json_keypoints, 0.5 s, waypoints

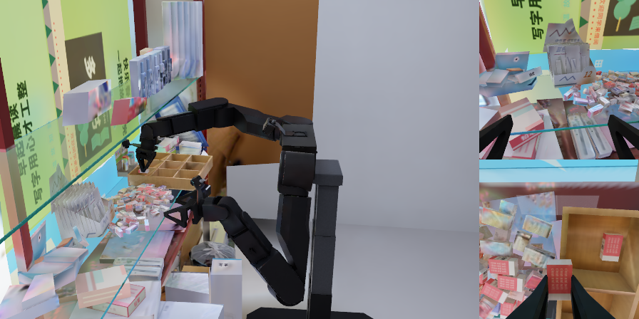R 726 -191 83, 18 8 -98, -3 -100 -8, 22. L 496 280 142, 98 -15 -9, -15 -99 0, 99. Base. Camera 166 1639 806, 8 -94 -34, -100 -9 0
{"right": {"points": [703.5, -200.2, 201.1, 726.3, -170.3, 85.2, 725.0, -212.1, 81.8]}, "left": {"points": [378.2, 298.4, 152.7, 487.2, 221.2, 141.8, 505.4, 339.2, 141.9]}, "base": [0.0, 0.0, 0.000]}

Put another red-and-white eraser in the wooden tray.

{"right": {"points": [722.1, -234.3, 197.6, 746.1, -205.8, 82.0, 743.0, -243.4, 78.3]}, "left": {"points": [378.3, 298.5, 152.9, 487.2, 221.2, 141.8, 505.5, 339.2, 141.6]}}
